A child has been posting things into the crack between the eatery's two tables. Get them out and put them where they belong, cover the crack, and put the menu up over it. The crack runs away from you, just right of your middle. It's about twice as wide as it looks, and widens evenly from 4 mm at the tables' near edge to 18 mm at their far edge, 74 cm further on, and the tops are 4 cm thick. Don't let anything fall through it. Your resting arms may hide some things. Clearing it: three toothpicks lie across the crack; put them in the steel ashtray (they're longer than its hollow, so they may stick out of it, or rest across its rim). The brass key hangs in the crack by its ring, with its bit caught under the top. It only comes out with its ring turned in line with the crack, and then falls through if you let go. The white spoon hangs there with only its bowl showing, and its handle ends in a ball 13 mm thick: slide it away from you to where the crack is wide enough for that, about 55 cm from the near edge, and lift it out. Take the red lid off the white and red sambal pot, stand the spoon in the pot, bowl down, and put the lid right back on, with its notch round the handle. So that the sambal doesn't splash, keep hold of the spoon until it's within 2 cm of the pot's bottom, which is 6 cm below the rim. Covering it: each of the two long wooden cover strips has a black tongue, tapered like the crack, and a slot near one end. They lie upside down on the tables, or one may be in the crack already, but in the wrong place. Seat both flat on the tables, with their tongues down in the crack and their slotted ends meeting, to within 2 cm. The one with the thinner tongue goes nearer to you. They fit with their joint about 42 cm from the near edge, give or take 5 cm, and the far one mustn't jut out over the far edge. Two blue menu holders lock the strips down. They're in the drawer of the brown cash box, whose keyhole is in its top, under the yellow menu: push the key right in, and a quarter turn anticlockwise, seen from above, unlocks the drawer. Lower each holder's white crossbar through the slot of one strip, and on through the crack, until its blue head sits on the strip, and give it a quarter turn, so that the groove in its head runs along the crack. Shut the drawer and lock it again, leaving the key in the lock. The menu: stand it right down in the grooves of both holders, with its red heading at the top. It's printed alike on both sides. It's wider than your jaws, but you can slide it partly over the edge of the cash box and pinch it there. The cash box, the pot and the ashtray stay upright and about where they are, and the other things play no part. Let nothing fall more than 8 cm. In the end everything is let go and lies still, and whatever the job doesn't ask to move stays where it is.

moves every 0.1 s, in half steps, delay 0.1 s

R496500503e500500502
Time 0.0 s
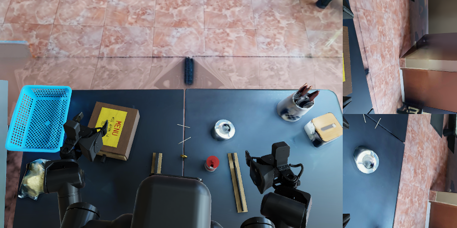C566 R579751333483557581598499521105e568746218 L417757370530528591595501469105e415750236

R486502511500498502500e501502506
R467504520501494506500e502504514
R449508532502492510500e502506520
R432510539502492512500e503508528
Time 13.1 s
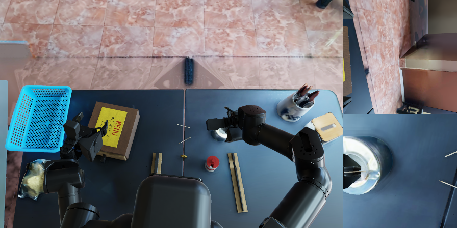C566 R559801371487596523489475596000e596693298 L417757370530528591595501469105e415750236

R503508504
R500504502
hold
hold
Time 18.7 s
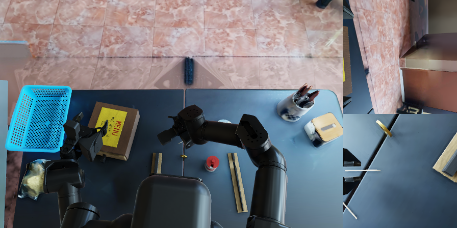C566 R511804358501600501450500587013e563698313 L417757370530528591595501469105e415750236

R502510498
R502508502
R503508504
R500512500
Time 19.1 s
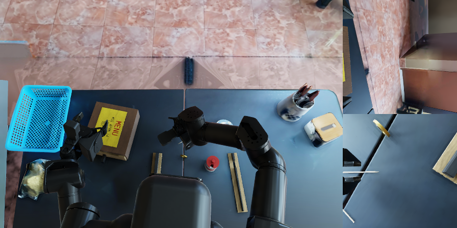C566 R511806357501600500451500587013e563701312 L417757370530528591595501469105e415750236

R500510500
R500510500
R500510502e501520494
R500512500e501522492
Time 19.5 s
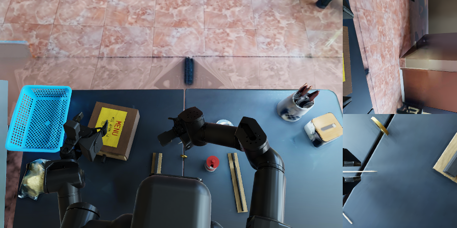C566 R511807358501600501450500587013e563702311 L417757370530528591595501469105e415750236

R500512498
R504510499
R502510502
R500512500
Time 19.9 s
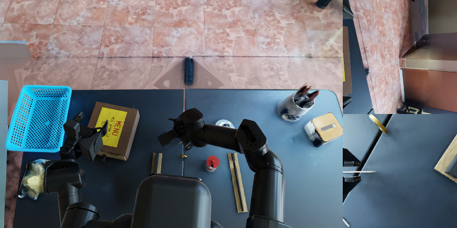C566 R511809357501600500451500587013e563705311 L417757370530528591595501469105e415750236

R500508500
R500508500
R500510502
R500510500e499518492
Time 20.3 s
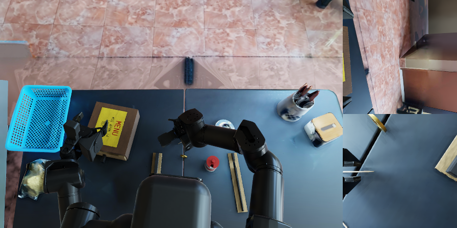C566 R511811357500600500451500587013e562706310 L417757370530528591595501469105e415750236

R502510500e501518492
R500510498
R504510499
R502508502
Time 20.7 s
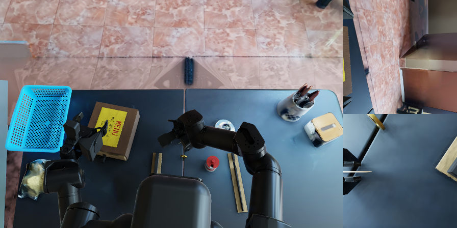C566 R511812357501600500451500587013e562708309 L417757370530528591595501469105e415750236

R500508500
R500500500
R500500500
hold
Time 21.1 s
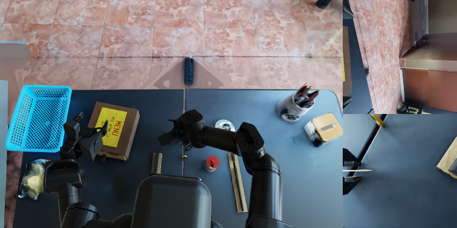C566 R511812358500600501451500587014e561708309 L417757370530528591595501469105e415750236

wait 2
R500500500500500500486
R500500500500500500486
R500500500500500500493
hold
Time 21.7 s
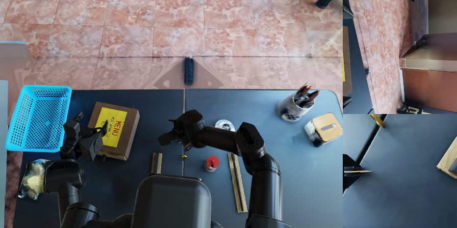C566 R511812358501600500451500587001e562708309 L417757370530528591595501469105e415750236

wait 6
R500478500
R500454500
R524434510502506500500
R548428518502512502500
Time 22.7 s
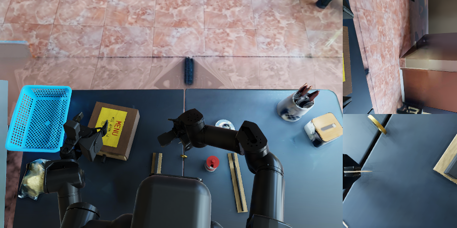C566 R512806357501600500452500588001e566705310 L417757370530528591595501469105e415750236

R567446520502516502500
R569466522502516500500
R571478520502518500500
R545486514502512500500
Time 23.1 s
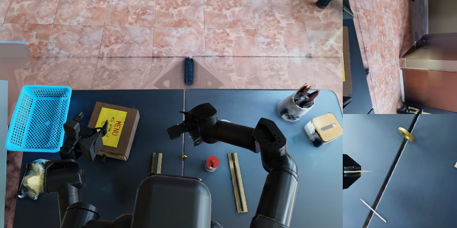C566 R525798361501600501462500593001e575699309 L417757370530528591595501469105e415750236

R547484514500512502500
R555482514500514502500
R577478521502518500500
R547486514502512500500
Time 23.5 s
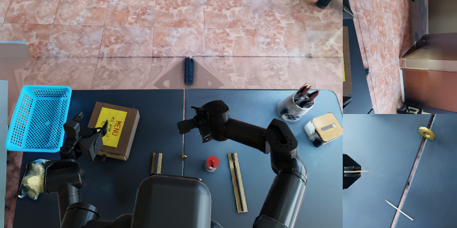C566 R536796363500600501471499596001e582697306 L417757370530528591595501469105e415750236

R545486514502512500500
R555484514500514502500
R577480521502518500500
R550486515502512500500
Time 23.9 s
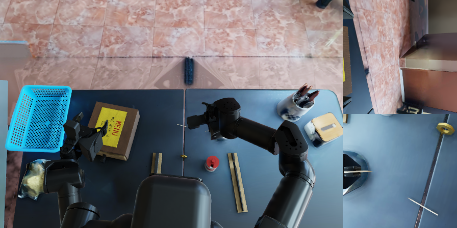C566 R547793366500600502480499598001e586696304 L417757370530528591595501469105e415750236

R547500514502512500500
R552510515500514500500
R562514515500516500500
R548512510500512500500
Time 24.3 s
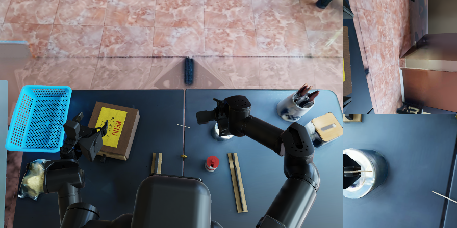C566 R556794369501600502488498599001e589696302 L417757370530528591595501469105e415750236

R527506505500508500500
R515512503
R509520503
R508524501
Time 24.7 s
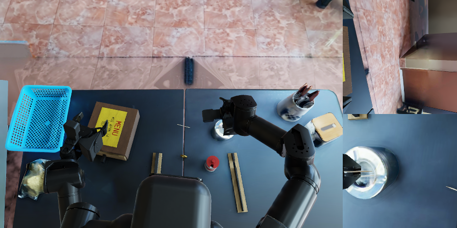C566 R560796369501600502492498600001e590697302 L417757370530528591595501469105e415750236

R504520501
R504514501500502500500
R504512501
R504512501
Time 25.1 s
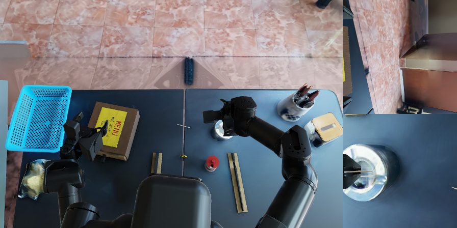C566 R561800370501600502492498600001e588699302 L417757370530528591595501469105e415750236

R502512502
R502510500
R502508500e497496505
R502504502
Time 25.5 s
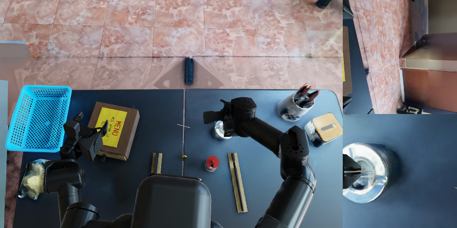C566 R561802369500600502493498600001e588700302 L417757370530528591595501469105e415750236

R503500504
R503498504
hold
hold
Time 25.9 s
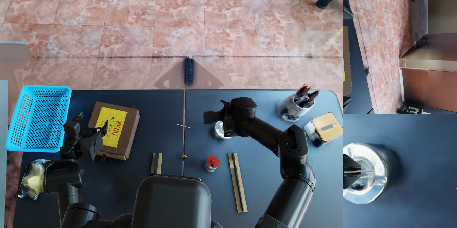C566 R562802370501600502493498600001e587699302 L417757370530528591595501469105e415750236

hold
R500498502502502500515
R500498502502502500515
R500498500500500500512
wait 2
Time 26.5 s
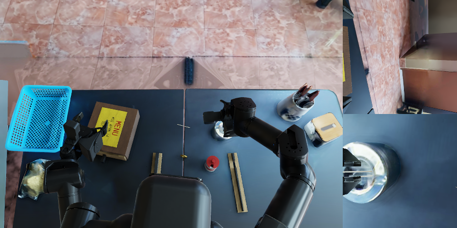C566 R562802370501600502493498600014e588699302 L417757370530528591595501469105e415750236

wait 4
R502480500
R500460500
R463446509501508508500
R425444514501514514500
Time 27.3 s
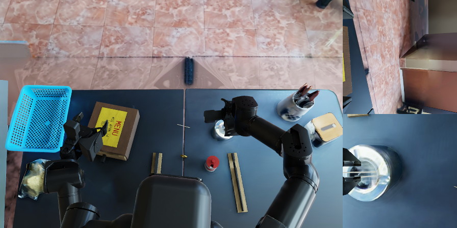C566 R561796370500600502496498600014e588697303 L417757370530528591595501469105e415750236

R409466514501514516500
R413492514502512514500
R421510510501512514500
R450510503499508508500
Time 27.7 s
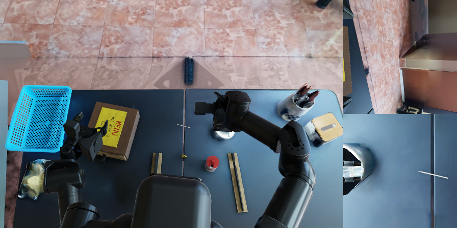C566 R544792373489599504506497600014e585697305 L417757370530528591595501469105e415750236

R452512505499510508500
R439518509500512510500
R420520508501512514500
R446516504500508510500
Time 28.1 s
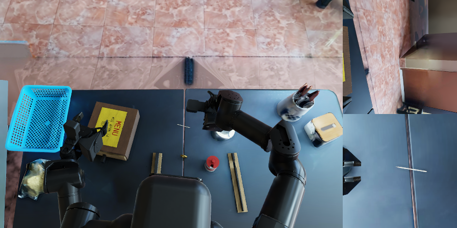C566 R533794375483598506513497599014e579701307 L417757370530528591595501469105e415750236

R450516503499510508500
R443518508500512510500
R432516504498510513500
R446514504497510509500
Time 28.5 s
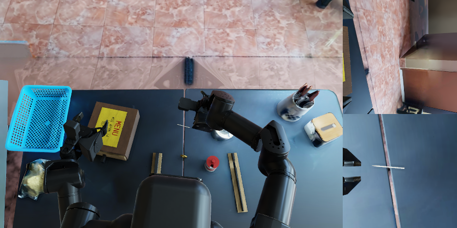C566 R522797376477597507520498598014e572705308 L417757370530528591595501469105e415750236

R458512504499508506500
R464512502501506506500
R472510501499506506500
R476508500499504504500
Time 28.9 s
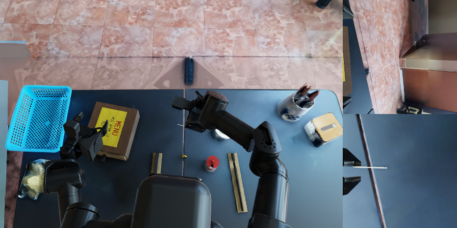C566 R516799378473596508525499597014e567707308 L417757370530528591595501469105e415750236

R480506500
R482506499498502502500
R486506499
R486506499500504502500
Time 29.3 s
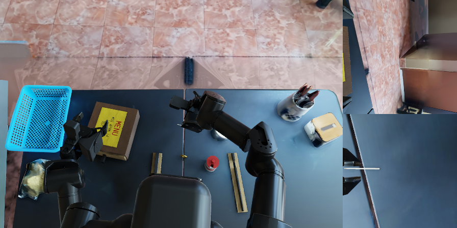C566 R513799378472596508527499596014e565708309 L417757370530528591595501469105e415750236

R484504499
R483504497499502504500
R487504498
R496504499
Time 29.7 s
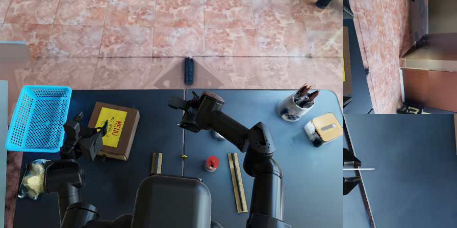C566 R511800379471595509528499596014e563709309 L417757370530528591595501469105e415750236

R495502497
R495502497
R495502497
R495502497
R495502497
R495502497
R495500497
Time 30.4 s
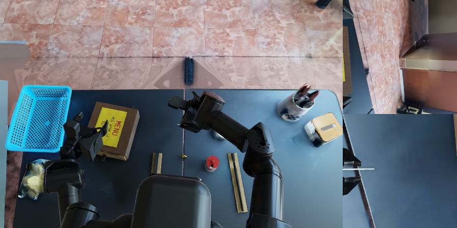C566 R511800378470595509528500596014e563709308 L417757370530528591595501469105e415750236

hold
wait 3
R498504500
R496506499
R494508499
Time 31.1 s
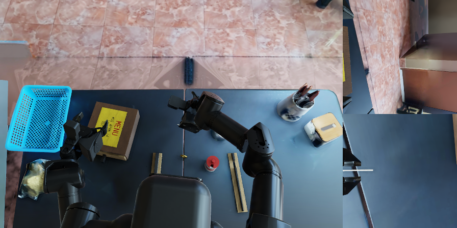C566 R510801378470595509528500596014e563709308 L417757370530528591595501469105e415750236

R492508499
R492508499
R494506501500498500500
R498508500
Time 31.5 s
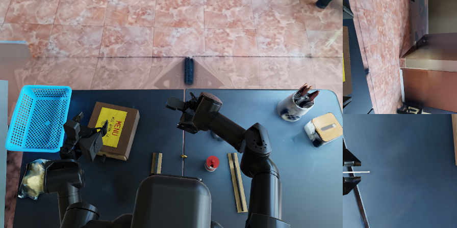C566 R508802378470595509528500596014e561710308 L417757370530528591595501469105e415750236

R498510500
R498512498
R498510498
R502510500
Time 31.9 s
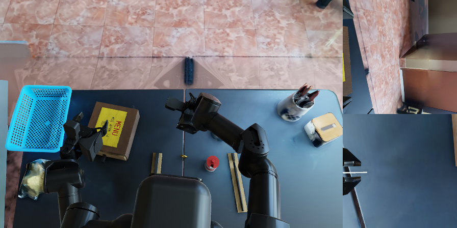C566 R507803378470595508528500596014e559711308 L417757370530528591595501469105e415750236

R502512502
R502514500
R502512498
R502510500
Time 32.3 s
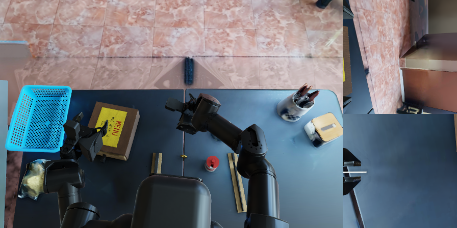C566 R507805378470595508528500596014e558712308 L417757370530528591595501469105e415750236

R502512500
R502514500
R502512500
R502510500
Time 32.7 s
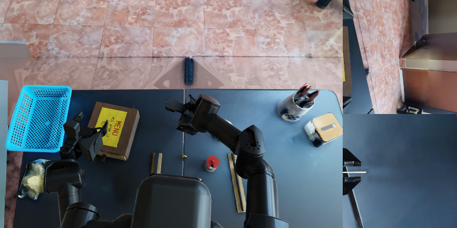C566 R507807378470595509528500596014e557713308 L417757370530528591595501469105e415750236

R502512500
R502514498
R502512498
R502510500
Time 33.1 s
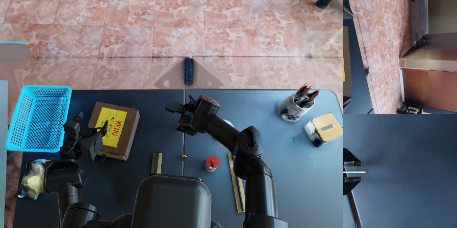C566 R507809378470595509528500596014e556713308 L417757370530528591595501469105e415750236

R502512500
R502512500
R502510498
R502510500
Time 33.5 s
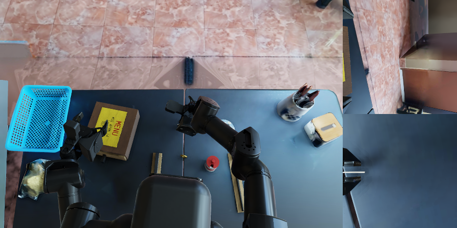C566 R507811378470595509528500596014e554714307 L417757370530528591595501469105e415750236

R502510500
R502510500
R502510498
R502508500
